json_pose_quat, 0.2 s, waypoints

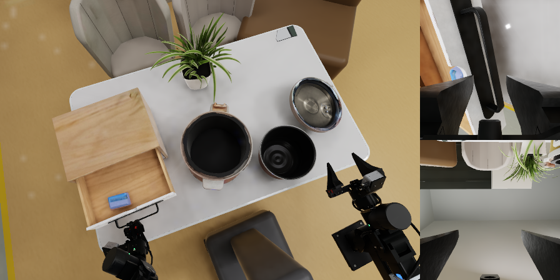R 246 -274 348, 100 -4 -6, 4 100 0, 84. L 320 403 175, 67 -2 -75, -73 20 -66, 39. Camera 271 151 1064, 26 -11 -96, -39 -92 0
{"right": {"position": [0.246, -0.274, 0.348], "rotation": [0.684, 0.014, 0.729, -0.011], "gripper": 0.084}, "left": {"position": [0.320, 0.403, 0.175], "rotation": [0.269, -0.586, 0.728, -0.234], "gripper": 0.039}}

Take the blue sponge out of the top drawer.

{"left": {"position": [0.332, 0.403, 0.196], "rotation": [0.239, -0.327, 0.907, -0.115], "gripper": 0.048}}
